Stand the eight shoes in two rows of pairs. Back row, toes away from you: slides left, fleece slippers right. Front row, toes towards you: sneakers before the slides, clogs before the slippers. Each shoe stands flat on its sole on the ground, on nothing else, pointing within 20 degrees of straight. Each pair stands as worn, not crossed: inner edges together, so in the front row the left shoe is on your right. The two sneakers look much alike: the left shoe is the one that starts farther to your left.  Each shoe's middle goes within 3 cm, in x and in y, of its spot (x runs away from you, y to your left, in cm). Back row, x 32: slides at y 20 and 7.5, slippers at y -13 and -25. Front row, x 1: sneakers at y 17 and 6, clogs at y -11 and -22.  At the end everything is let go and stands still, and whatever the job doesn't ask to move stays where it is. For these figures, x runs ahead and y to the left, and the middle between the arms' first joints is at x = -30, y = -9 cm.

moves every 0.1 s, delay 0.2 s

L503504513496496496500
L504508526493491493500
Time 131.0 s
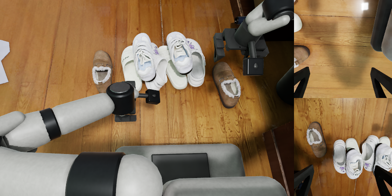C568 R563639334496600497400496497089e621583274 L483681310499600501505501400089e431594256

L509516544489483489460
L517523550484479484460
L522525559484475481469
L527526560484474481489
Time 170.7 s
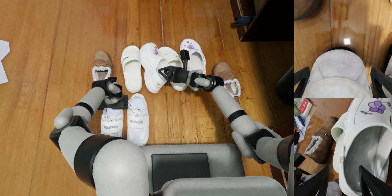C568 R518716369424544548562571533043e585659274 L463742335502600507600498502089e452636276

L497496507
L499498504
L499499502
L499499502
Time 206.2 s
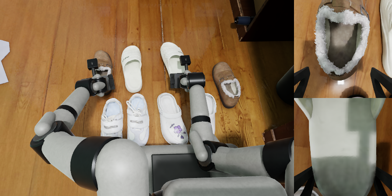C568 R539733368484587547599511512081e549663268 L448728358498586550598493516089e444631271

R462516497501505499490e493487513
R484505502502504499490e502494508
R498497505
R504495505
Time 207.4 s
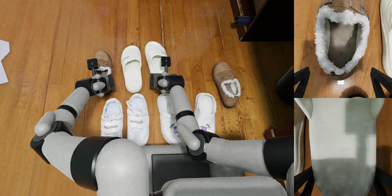C568 R518738368484585550599515506081e542656273 L448728358498586550598493516089e444631271

hold
R501505499
R501511499
R501515497500500500490
R501515498501501499490
R501511499
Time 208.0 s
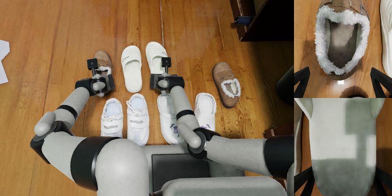C568 R519741368484585551599515505081e543655275 L448728358498586550598493516089e444631271

R499507500
R499505499e509495509
R499503499e508497507
R500503499
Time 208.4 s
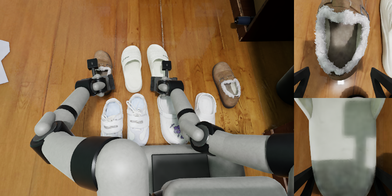C568 R519745368486584552599514504081e545653279 L448728358498586550598493516089e444631271

R499502499
R499502498500500500514
R499502498500500500510e499504496
R499502497499500501509
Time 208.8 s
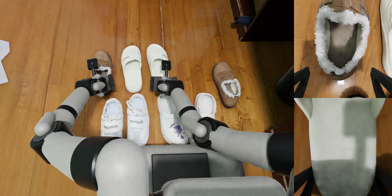C568 R519745369486584552599514504081e547652281 L448728358498586550598493516089e444631271

R499502497
R498502497
R497502497
R498501498
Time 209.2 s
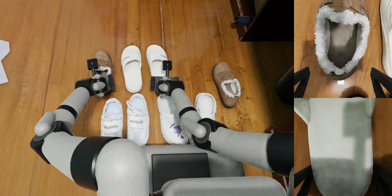C568 R520745369487584553599513504089e546652280 L448728358498586550598493516089e444631271

R498501498
R498501498
R498501498
R499502498
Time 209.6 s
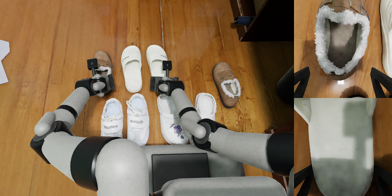C568 R520745369487584553599513504089e546652280 L448728358498586550598493516089e444631271

hold
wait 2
R499497500
R499494499
R501490497
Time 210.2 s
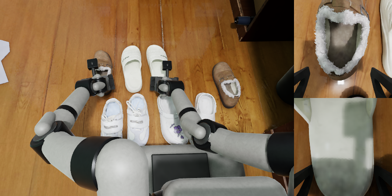C568 R520745368486584552599513505089e546654278 L448728358498586550598493516089e444631271

R504485499
R504476498
R505471495
R507456498
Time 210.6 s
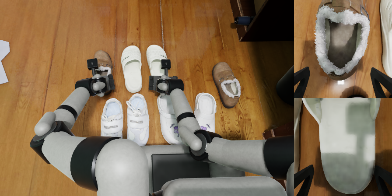C568 R518738367485584552599514505089e544658271 L448728358498586550598493516089e444631271

R510444501
R521443511502501499460
R530449517502501498460
R532466517501501498472
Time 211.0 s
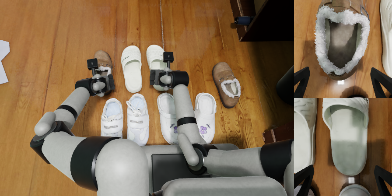C568 R520718367484584551599515506075e543661266 L448728358498586550598493516089e444631271

R529475517501501499492
R519487510
R510493506
R504496503
